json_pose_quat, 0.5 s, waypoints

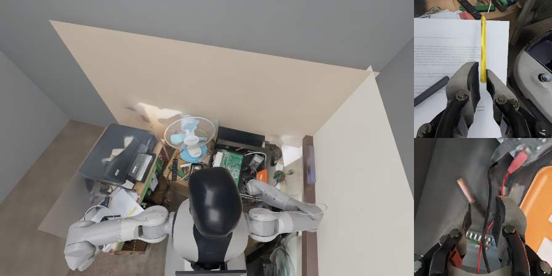R 350 -304 54, 51 -4 -86, 15 -98 14, 25. L 51 529 167, 75 -51 -43, -56 -83 0, 6. Camera -111 16 1399, 53 -1 -85, -1 -100 0
{"right": {"position": [0.350, -0.304, 0.054], "rotation": [0.046, 0.959, 0.092, 0.262], "gripper": 0.025}, "left": {"position": [0.051, 0.529, 0.167], "rotation": [0.157, 0.809, -0.248, 0.509], "gripper": 0.006}}

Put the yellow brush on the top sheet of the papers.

{"right": {"position": [0.357, -0.290, 0.057], "rotation": [-0.078, 0.919, 0.297, 0.246], "gripper": 0.026}, "left": {"position": [0.050, 0.528, 0.166], "rotation": [0.158, 0.811, -0.248, 0.507], "gripper": 0.000}}
